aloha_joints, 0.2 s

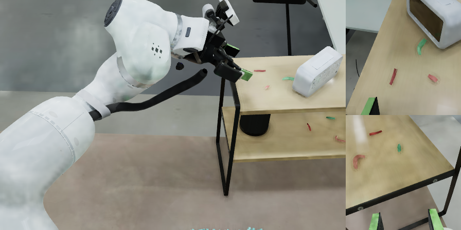R joints 108 -63 -107 -69 3 96 -90, 673 -581 205, 20 86 -47, 97 -23 -1, 50. L joints -42 23 12 -69 -53 129 66, 631 -139 410, 22 -81 -55, -96 -27 0, 87. Camera -196 -6 1075, 70 3 -71, 4 -100 0
[-0.735, 0.409, 0.204, -1.203, -0.933, 2.258, 1.149, 1.00, 1.879, -1.106, -1.870, -1.213, 0.054, 1.677, -1.568, 0.58]

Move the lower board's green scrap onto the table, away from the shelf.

[-0.726, 0.432, 0.196, -1.171, -0.945, 2.247, 1.164, 1.00, 1.945, -1.136, -1.883, -1.104, 0.037, 1.609, -1.580, 0.57]
